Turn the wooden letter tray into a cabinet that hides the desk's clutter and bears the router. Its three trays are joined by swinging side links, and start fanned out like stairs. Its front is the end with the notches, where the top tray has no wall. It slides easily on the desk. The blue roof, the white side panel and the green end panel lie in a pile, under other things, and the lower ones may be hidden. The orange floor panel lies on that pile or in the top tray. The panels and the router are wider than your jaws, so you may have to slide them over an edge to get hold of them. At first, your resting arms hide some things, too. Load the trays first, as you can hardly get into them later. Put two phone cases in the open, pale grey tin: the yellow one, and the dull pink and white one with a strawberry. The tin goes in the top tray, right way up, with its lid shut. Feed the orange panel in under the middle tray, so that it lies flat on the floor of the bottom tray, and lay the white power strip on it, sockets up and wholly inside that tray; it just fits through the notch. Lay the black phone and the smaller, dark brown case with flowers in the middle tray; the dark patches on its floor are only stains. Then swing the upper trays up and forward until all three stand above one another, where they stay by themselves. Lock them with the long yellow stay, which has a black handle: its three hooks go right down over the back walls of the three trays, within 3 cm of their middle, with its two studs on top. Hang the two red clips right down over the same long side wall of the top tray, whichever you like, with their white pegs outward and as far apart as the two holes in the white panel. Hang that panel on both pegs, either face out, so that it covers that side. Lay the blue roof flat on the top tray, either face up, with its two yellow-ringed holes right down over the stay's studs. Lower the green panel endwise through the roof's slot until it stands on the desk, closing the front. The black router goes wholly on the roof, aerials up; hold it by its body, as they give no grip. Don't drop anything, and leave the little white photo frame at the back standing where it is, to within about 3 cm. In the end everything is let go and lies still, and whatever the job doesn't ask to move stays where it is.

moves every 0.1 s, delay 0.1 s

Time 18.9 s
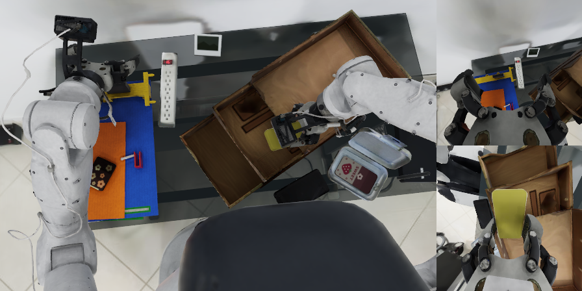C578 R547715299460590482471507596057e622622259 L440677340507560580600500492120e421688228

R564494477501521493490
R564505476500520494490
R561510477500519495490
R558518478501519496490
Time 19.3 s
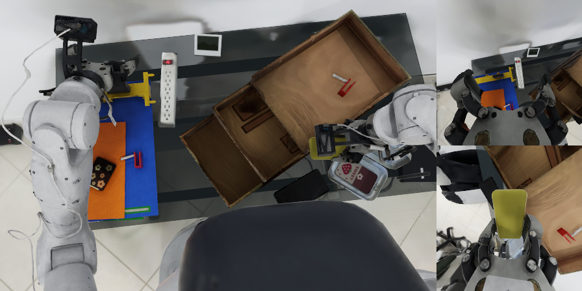C578 R580716289470595493505508600057e639632231 L440677340507560580600500492120e421688228

R553523480501520497490
R545532484502522496490e492558442
R545540485501524494490e492523456
R536552483499523493490
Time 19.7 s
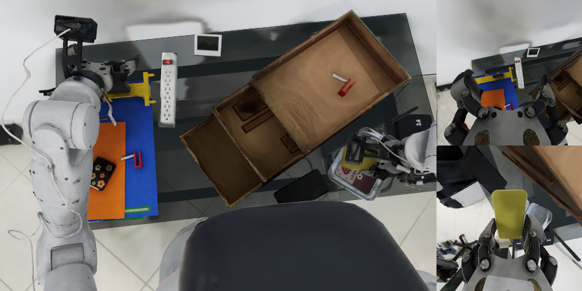C578 R598727284477597503531504595057e642655208 L440677340507560580600500492120e421688228

R527561486499523493490
R512555490499514496490e501499503
R504546494499506499490e505490515
R503524496
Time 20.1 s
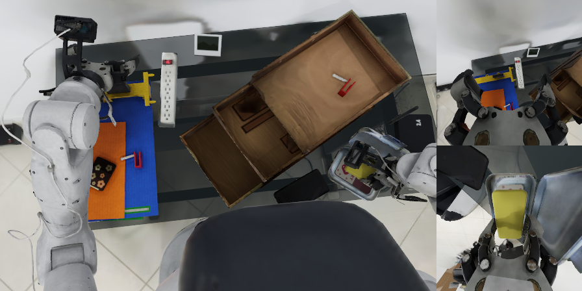C578 R608748281485599509555501584057e640659202 L440677340507560580600500492120e421688228

R502509496
R500499502
R500499502
hold
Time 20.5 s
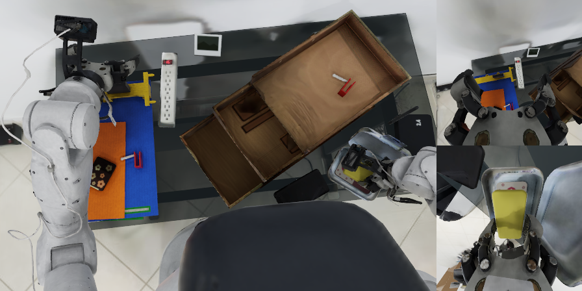C578 R608752280486599507555501584057e641657205 L440677340507560580600500492120e421688228

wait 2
R500510501
R500521501
R501521499
R500516500
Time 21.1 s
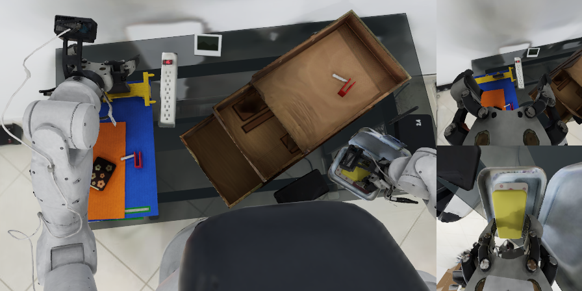C578 R608757280486599507555501584057e641658207 L440677340507560580600500492120e421688228

R500511501
R499510500
R499506501
R499502500
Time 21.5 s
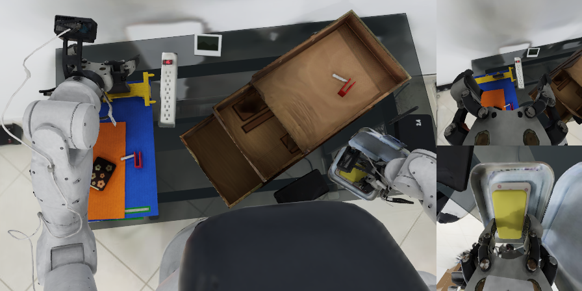C578 R609762280487599507555501584057e640660208 L440677340507560580600500492120e421688228

hold
hold
R500499500500500500514
R500499500500500500508
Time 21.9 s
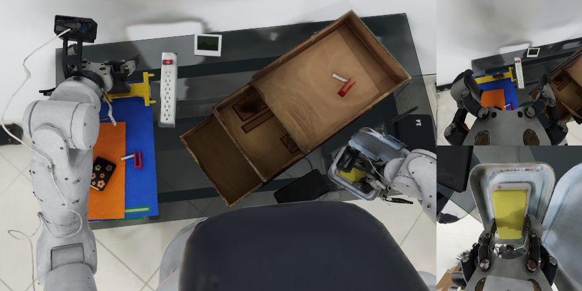C578 R609762280486599508555501583057e640661208 L440677340507560580600500492120e421688228

R500499500500500500506
hold
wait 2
R499480500499499500500
R498462500
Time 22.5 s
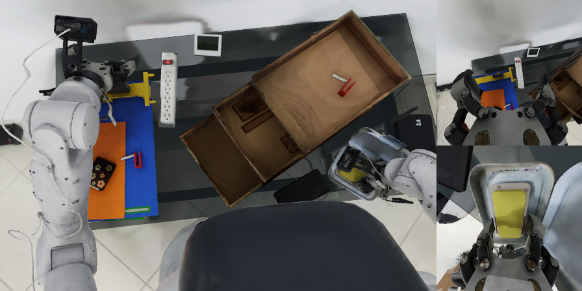C578 R608761280486599507555502583065e640660208 L440677340507560580600500492120e421688228

R489464499501491499500
R479478493500484499500
R465488489499476499500e506479521
R458491490500470498500
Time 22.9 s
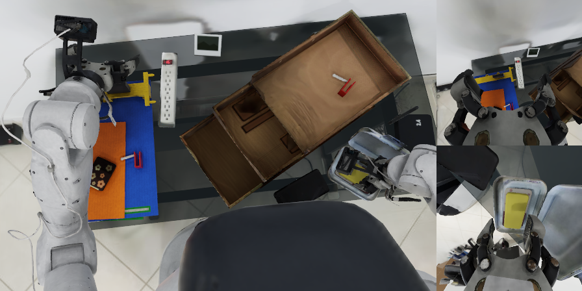C578 R602749279486599505542501591065e642651211 L440677340507560580600500492120e421688228

R454494486499467498500
R457493487499467498500
R455495484499465497500e478454573
R455496483499467498500e474471561
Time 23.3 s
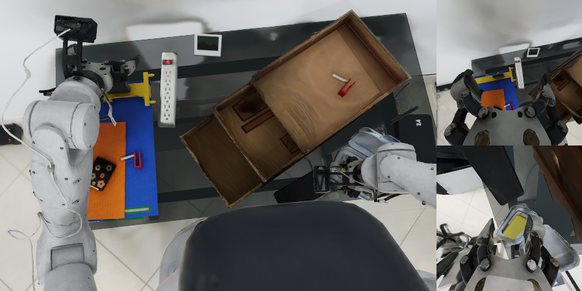C578 R584745275487599499498500600065e640633234 L440677340507560580600500492120e421688228

R456495486499468498500
R458495487499469498500
R471507491499480499500
R485518494499491500500e485512522
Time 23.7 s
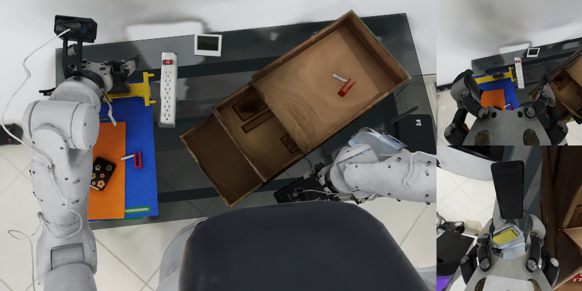C578 R568744270491599494458501591065e629625254 L440677340507560580600500492120e421688228

R497515497e495512509
R499506498
hold
hold
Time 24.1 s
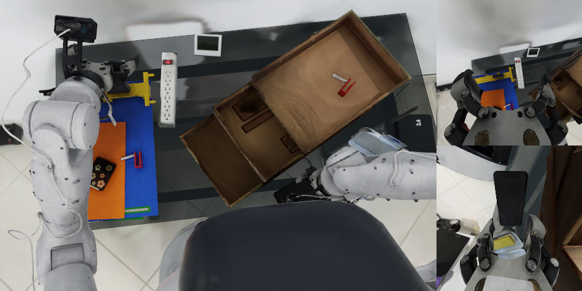C578 R565748268491599493453502588065e626628258 L440677340507560580600500492120e421688228

hold
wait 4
R498515500500500500534
R496529500500499500534
R498536497499499499523
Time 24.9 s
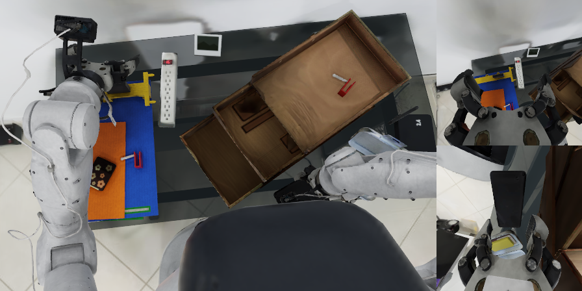C578 R565752269491599494453501588083e624629260 L440677340507560580600500492120e421688228

R498535497499500500506
R499530497
R500524496
R500513497
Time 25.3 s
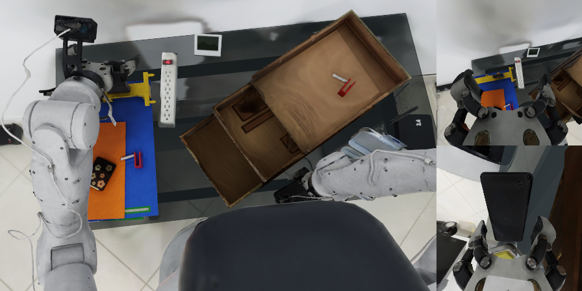C578 R564764269491599493453502588098e619637266 L440677340507560580600500492120e421688228

R500504498
Re503504498
Re503503497
hold
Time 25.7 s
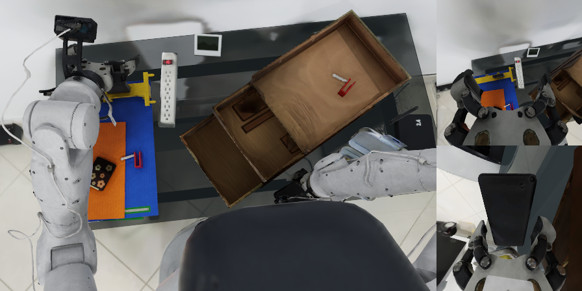C578 R564766268491599493453502588098e618639266 L440677340507560580600500492120e421688228

R501502499
R501503500
R500503500
R499503500
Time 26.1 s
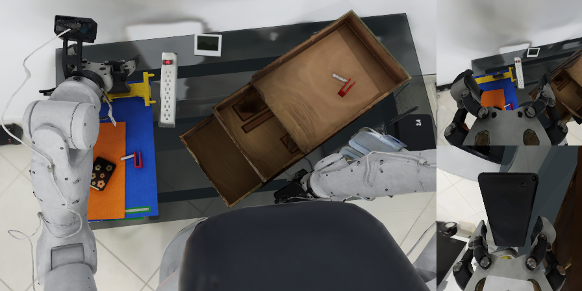C578 R564767268491599493453502588098e618640266 L440677340507560580600500492120e421688228

R500500500
R500500500
R500499500
R501498499
hold
R501497499500500500460
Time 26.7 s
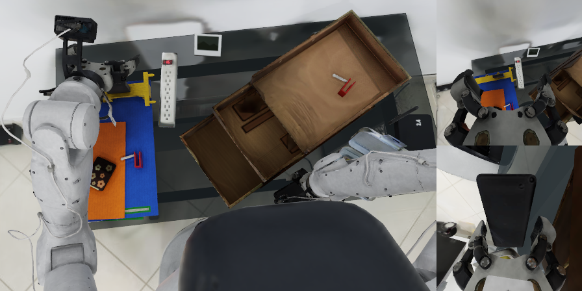C578 R563767268491599493453502588098e618640266 L440677340507560580600500492120e421688228

R501496499500500500460
R501497500500500500460
R501498501500500500460
R501499500500500500460
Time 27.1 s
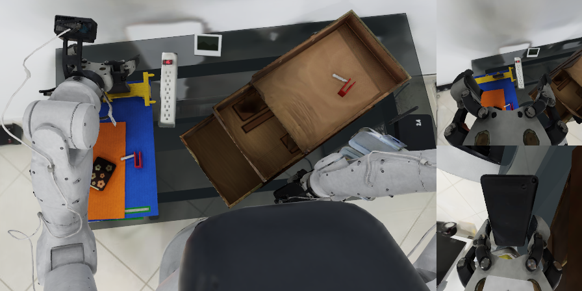C578 R563766268491599493453502588080e618639266 L440677340507560580600500492120e421688228

R500499499500500500460
hold
hold
hold
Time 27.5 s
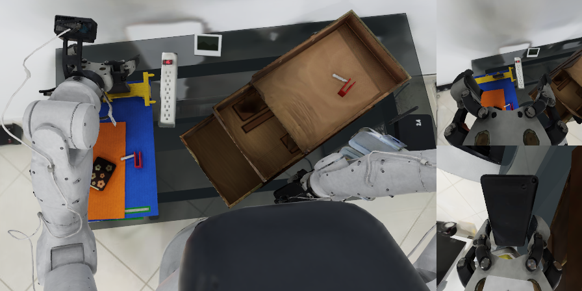C578 R563766268491599493453502588080e619639265 L440677340507560580600500492120e421688228

hold
R501492500
R501483500
R499468501
R498457502
R495446505
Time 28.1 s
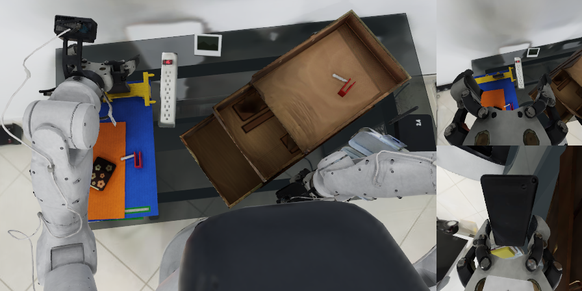C578 R564757268491599492453503588080e622634262 L440677340507560580600500492120e421688228

R494441507e522478472
R491441511502499501490e517481475
R487443515502498502490
R482445520502498501490
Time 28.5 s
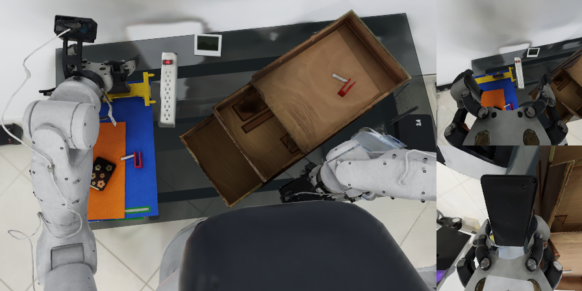C578 R561732269491599491452504587080e628623254 L440677340507560580600500492120e421688228

R479447524
R474451528502497500490
R472456532502497500490
R467464537502497500490
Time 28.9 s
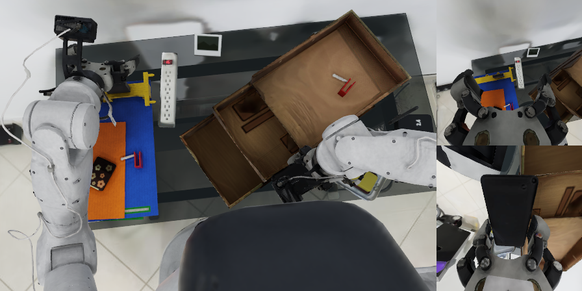C578 R551713278491599491450503586080e622613257 L440677340507560580600500492120e421688228

R464469539502498500490
R461481541502498500490
R459490541501497500490
R462509536
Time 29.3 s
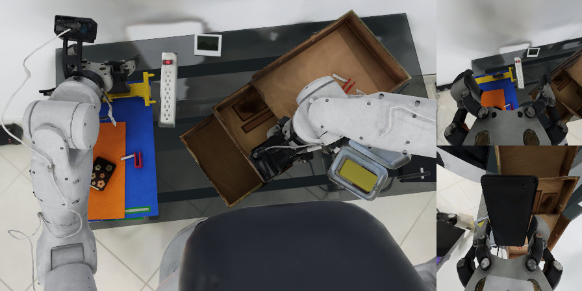C578 R538705292491599493448502585080e609606265 L440677340507560580600500492120e421688228

R464522533500498500490
R474540523
R480548516500498501490
R488557508e484543518
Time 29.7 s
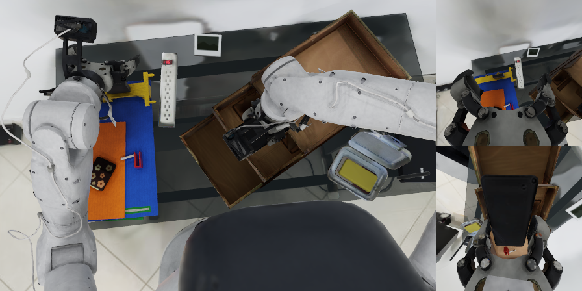C578 R526715304492599493445501584080e594613275 L440677340507560580600500492120e421688228

R490559505499499500490
R494537500
R497513498
hold
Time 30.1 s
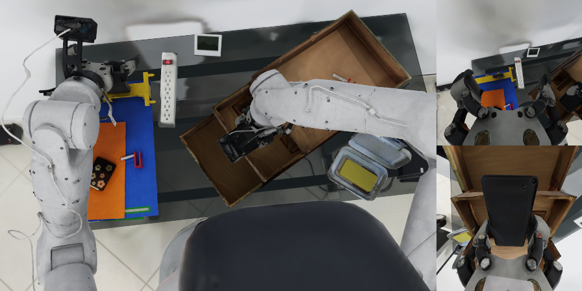C578 R523733305492599493444502583080e589626280 L440677340507560580600500492120e421688228

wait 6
R500511500
R501522499
R502528498
R503529498
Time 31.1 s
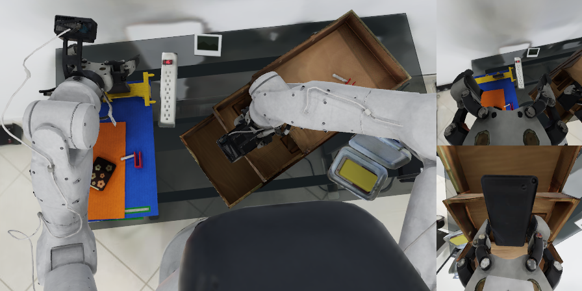C578 R523737306491599493444501583080e589629280 L440677340507560580600500492120e421688228

R509519503
R516509507
R520503512
R520503513e503494499
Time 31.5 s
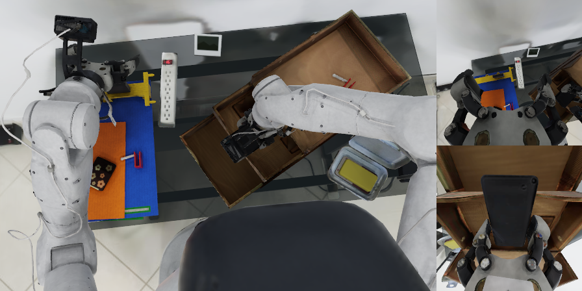C578 R526743308491599492443501582080e589633281 L440677340507560580600500492120e421688228

R519503512e500493500
R520502514
R509504515
R500507516
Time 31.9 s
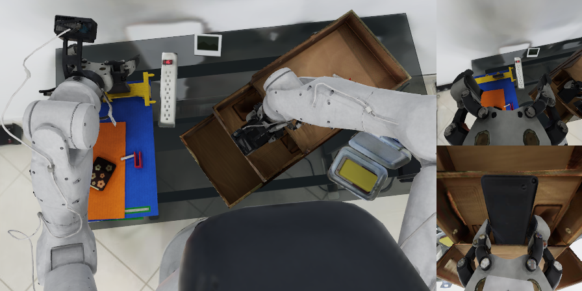C578 R533745313491599492444501583080e589632280 L440677340507560580600500492120e421688228

R492509515
R491508514e477504505
R494509509e480501504
R500510506
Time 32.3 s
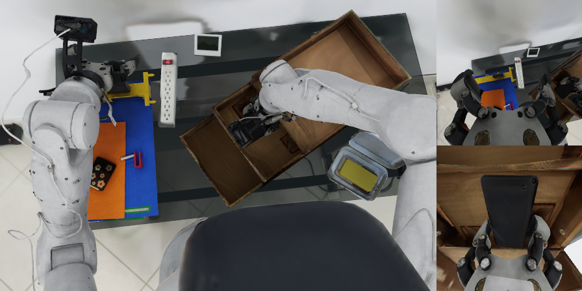C578 R530748318491599492444502583080e584634282 L440677340507560580600500492120e421688228

R502506503
R502504500
R502501500
R502501500
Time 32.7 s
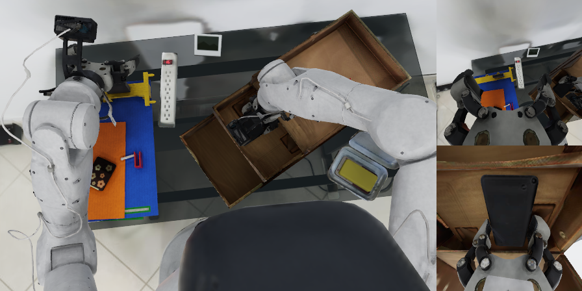C578 R530749319492599492444502583080e581635282 L440677340507560580600500492120e421688228

hold
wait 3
R500500500500500500514
R500499500500500500507
R500499500499500500505
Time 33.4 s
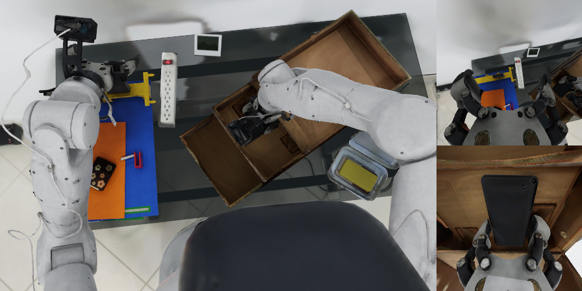C578 R530750319492599492444502583084e581635282 L440677340507560580600500492120e421688228

Re496496500
hold
hold
hold
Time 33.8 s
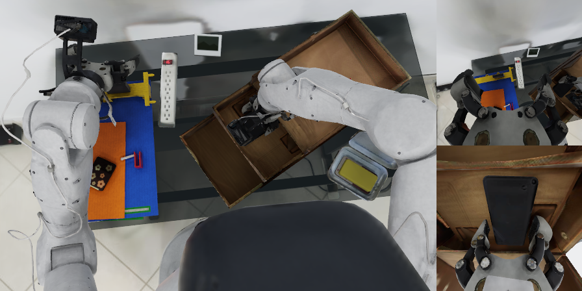C578 R530750319492599491444502583087e580634282 L440677340507560580600500492120e421688228

hold
hold
R497481498 L490520481495503502465
R493462496 L479541463489506503465
R497453498502499499500 L471553453486507504476e464497452
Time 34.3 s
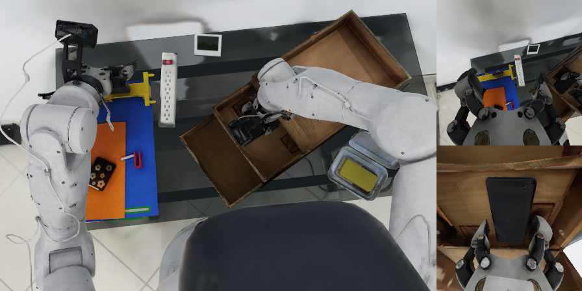C578 R529743318492599491444503583087e581629281 L438684333509565575599501487091e417688221

R502455500503499498500 L471552453487507504495e460490450
R529467506507498492500 L469551452487507506500
R552478514511498486500e511468490 L471552452486507505500
R567484517512499482500e511471489 L472551452487507504500e472480456
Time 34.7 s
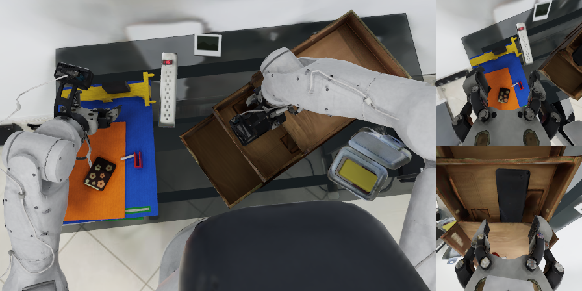C578 R535730320500600499443501582087e585618279 L429702316513577562597503476086e406685205

R568482517512498482500 L472552452487507504500e471473458
R568482517513498482500 L469554451486507505500
R568483516513498482500 L471554451485507504500
R567483515512498482500 L471552452486507504500e486478474
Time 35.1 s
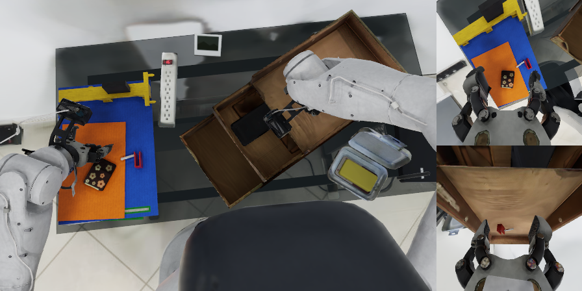C578 R566723329528594521440500580087e590608275 L418726295515589544593502464086e398677189

R567483516512499482500 L472550453487506504500e486477479
R551495512509499487500 L481544468490504503500
R535507507505500492500 L492539484494502501500
R516509502501500497500 L499521496
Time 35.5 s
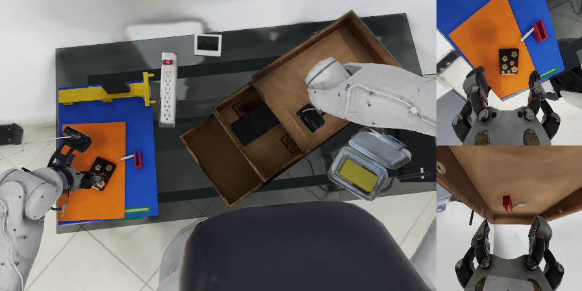C578 R585719336543584533439500579087e593606273 L411741282514594531591500458086e395672183

R506505499 L501507499
hold
hold
hold
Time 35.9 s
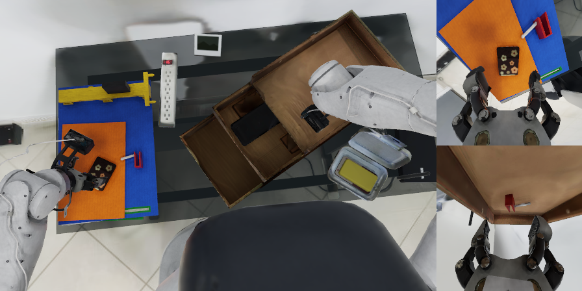C578 R588720336544583534439500579087e594607273 L411745281515594530590500457086e395673183

R502509501500500500460
R504516504500499500460
R505521504499499500471
R506522503499500500490
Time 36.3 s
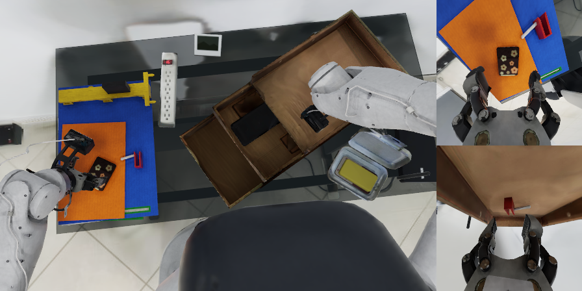C578 R589724337544583534438500579052e594610274 L411745281515594530590500457086e395673183

R505521502
R504519502
R503515502
R503513502
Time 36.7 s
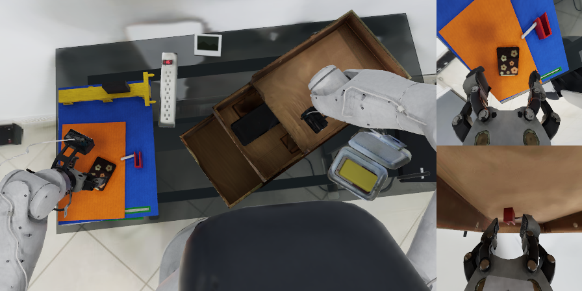C578 R591731338544583534439500579046e593615276 L411745281515594530590500457086e395673183

R502507501
R501503500
hold
hold
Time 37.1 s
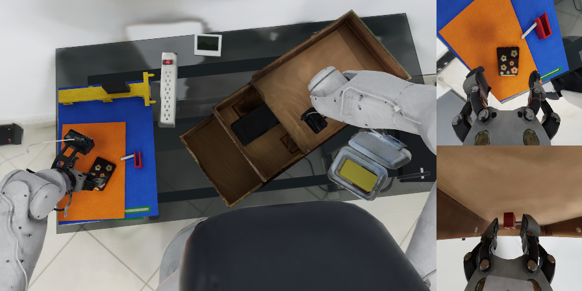C578 R591734339544583534439500579046e593617277 L411745281515594530591500457086e395673183

R499501500500500500460
R499500500500500500460
R500500500500500500466
R500500500500500500480
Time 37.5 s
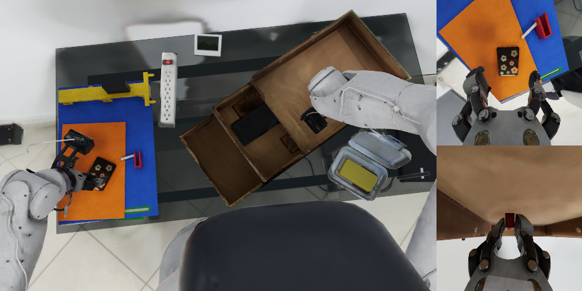C578 R591734339544583534438501579020e593617277 L411745281515594530591500457086e395673183

R500500500500500500480
R500500500500500500480
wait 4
R500486500
R500473500
R496469499500502504490
